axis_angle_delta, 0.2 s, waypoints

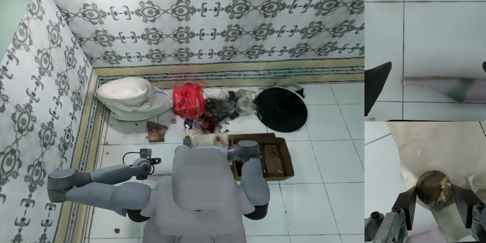R 369 20 136, 27 -10 -96, -34 -94 1, 43. L 316 259 231, 42 0 -91, 0 -100 0, 101. Camera -93 42 1557, 45 1 -89, -2 -100 -2

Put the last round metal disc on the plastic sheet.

right position: 0.1 0.0 -0.4; rotation: -0.88 -0.15 0.46 0.1; gripper: 5.5
left position: 0.0 0.0 0.0; gripper: 10.1
